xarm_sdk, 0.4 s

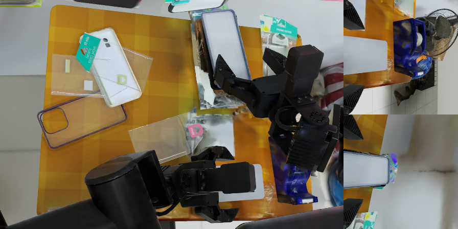R 434 -175 133, 78 13 -61, 16 -99 0, 97. L 183 -173 51, 0 -76 -65, -100 0 1, 94. Camera 154 194 903, 19 -27 -94, -6 -96 27
right.set_servo_cartesian([433.8, -174.7, 132.9, -179.6, -52.1, 9.0])
right.set_gripper_position(800)
left.set_servo_cartesian([183.4, -172.6, 51.5, 179.2, -49.7, -89.2])
left.set_gripper_position(774)

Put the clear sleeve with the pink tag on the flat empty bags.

right.set_servo_cartesian([433.8, -174.7, 132.8, -179.5, -52.0, 8.9])
right.set_gripper_position(797)
left.set_servo_cartesian([214.9, -122.3, 68.4, 180.4, -49.5, -84.7])
left.set_gripper_position(775)
